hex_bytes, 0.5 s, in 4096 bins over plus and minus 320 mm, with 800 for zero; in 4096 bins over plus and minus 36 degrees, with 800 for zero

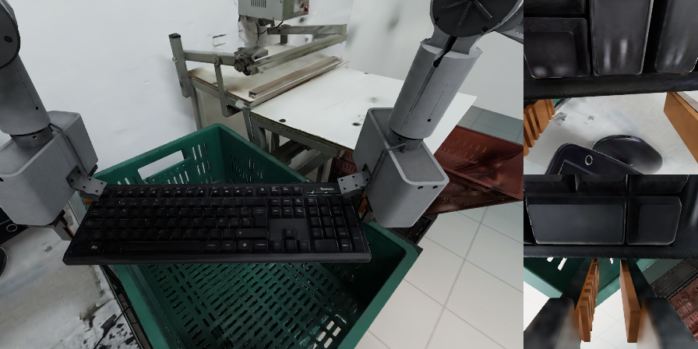R 167 314 261, 1 99 10, -1 -10 99, 12. L -299 317 258, -13 99 0, 2 0 -100, 64. Base. Camera 481, 0 66 75, 100 1 0

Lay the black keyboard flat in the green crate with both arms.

800800800800800800D3480080080080080080015180A7EE757
